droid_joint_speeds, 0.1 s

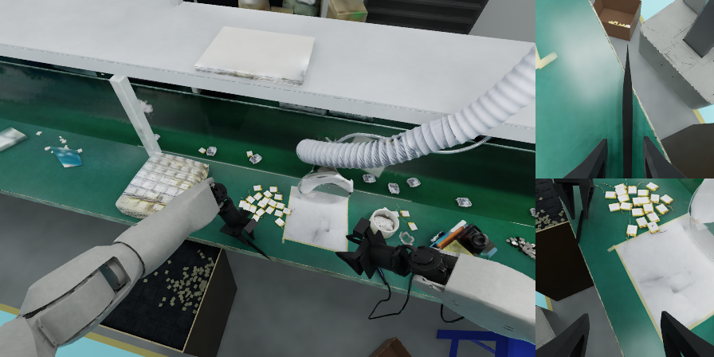R joints -19 -65 62 114 -47 -17 2, 442 -156 172, 48 60 -64, 78 -62 0, 56. L joints 37 29 -62 -57 -5 -27 77, 519 116 23, -40 -50 -77, -78 63 -1, 28. Torso joints -205. Base. Camera 160 57 860, 59 0 -80, 1 -100 1

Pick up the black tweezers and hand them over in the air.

[0.00, 0.00, 0.00, 0.00, 0.00, 0.00, 0.00, 0.39, 0.00, -0.03, 0.00, 0.06, -0.01, -0.04, -0.02, 0.69, 0.000, 0.000, 0.000, 0.00]
